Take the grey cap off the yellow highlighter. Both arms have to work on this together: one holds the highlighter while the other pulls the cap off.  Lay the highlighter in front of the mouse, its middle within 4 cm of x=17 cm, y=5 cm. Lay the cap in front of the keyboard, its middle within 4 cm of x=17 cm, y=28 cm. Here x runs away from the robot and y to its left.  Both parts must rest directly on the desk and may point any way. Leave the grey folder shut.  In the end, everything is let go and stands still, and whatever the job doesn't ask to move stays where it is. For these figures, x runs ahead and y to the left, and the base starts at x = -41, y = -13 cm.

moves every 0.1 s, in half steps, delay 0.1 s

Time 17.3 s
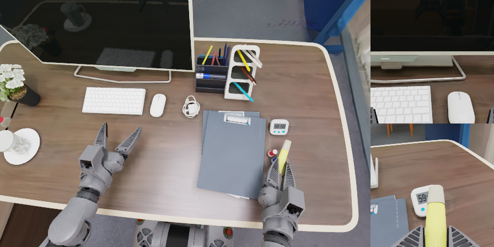C571 R573669272535550579592500460023e521645129 L436659305511541590599501487119e405641150 E500539

hold
hold
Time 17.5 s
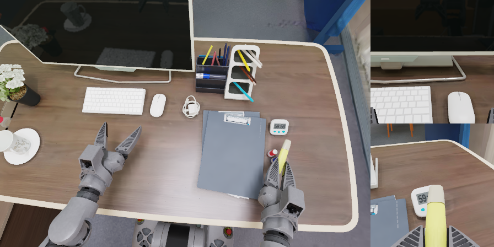C571 R573669272535550579592500460023e522645129 L436659305511541590599501487119e405641150 E500539

R482500498496490498490 L503500492496508502500
R462500499494480497490 L506500481495516505500
R437500495491466493490 L508498469491528511489
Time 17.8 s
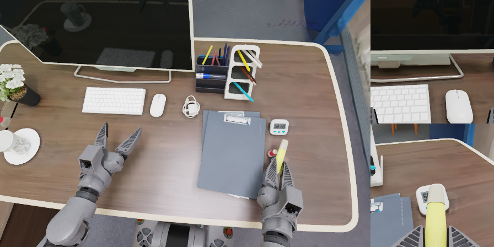C571 R570669272531551580593499464023e523646128 L437659304514543589599502483119e403641151 E500539

R419500494491456489490 L509500461488536516489
R412500490490450485490 L503500455488538520487
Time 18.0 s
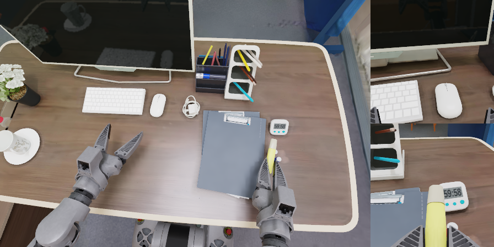C571 R564669273524553582596498473023e526646128 L439659302521545587597503475113e398640151 E500539

R412500490490448483490 L501498456490540521493
R414500490492448481490 L501498456493542523489
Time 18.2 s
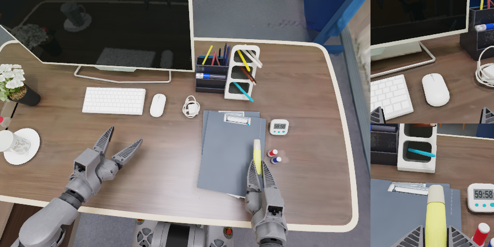C571 R554669272511555583599493492023e534646126 L441660297530550581592507462104e389636153 E500539

R415492496496448480490 L497498458497540525493
R415486500502448480490 L499494460501540526489
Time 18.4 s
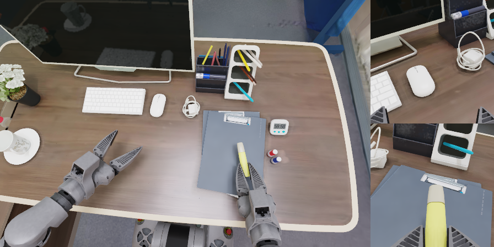C571 R540671270495559581598486516023e545644124 L443661291540556572582514445094e379629155 E500539

R418482504506448479490 L503492459503542524493
R418484504508448479490 L503490461507544523489
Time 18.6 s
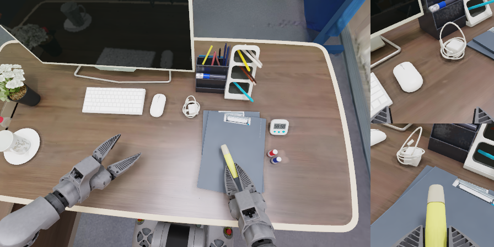C571 R529671269482560578592481535023e553641124 L444661286545560566572520433087e372623156 E500539

R424480507510448479490 L501494462509542523493
R422480507514448480490 L501498462511542523489
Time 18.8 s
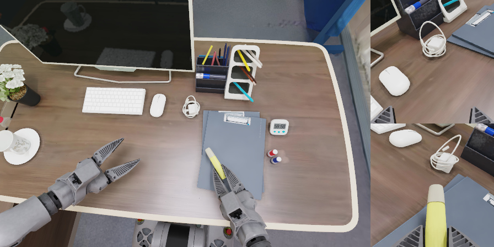C571 R521672268474560576584476548023e559638125 L445660282549562561562525425082e367618156 E500539

R423478511518448482490 L501498462515542520493
R419480510518448484490 L503498461516542518490
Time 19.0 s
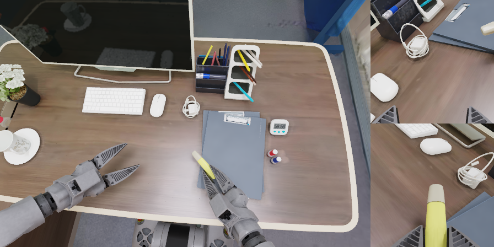C571 R509672267461559570568468566023e564634127 L447660277555564554544533417072e362612156 E500539

R417478510520448485490 L505504459516542518494
R415476510523448489490 L507506459518542516490
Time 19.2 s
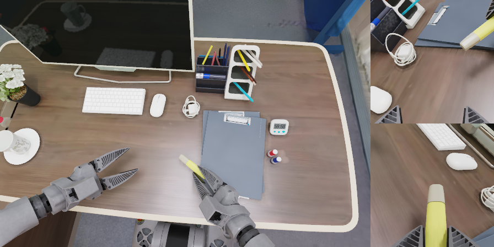C571 R502672266453559566557463573023e565632129 L447659274558564551533539414067e360610155 E500539

R412478508523446491490 L507504459520542514493
R416480508522450495490 L507506461518540512491
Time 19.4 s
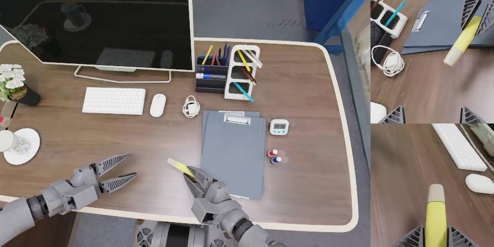C571 R491672265441556558537455581023e565630133 L449659269563564545514548413059e357607154 E500539

R421478509522456497490 L506508463517536510495
R441482509518468498490 L503504475515526506495
